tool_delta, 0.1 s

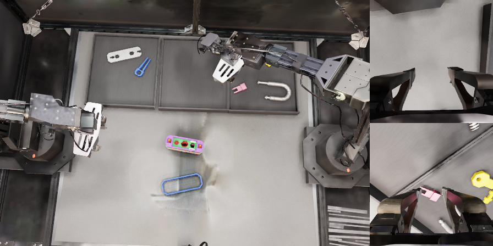R 161 998 401, 11 99 -3, 61 -5 79, 31. L -252 955 186, 3 100 0, 19 -1 98, 49. Camera 1061, 0 97 23, 100 0 0

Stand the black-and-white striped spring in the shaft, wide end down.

R532512491500502483499 L502502504500503499501
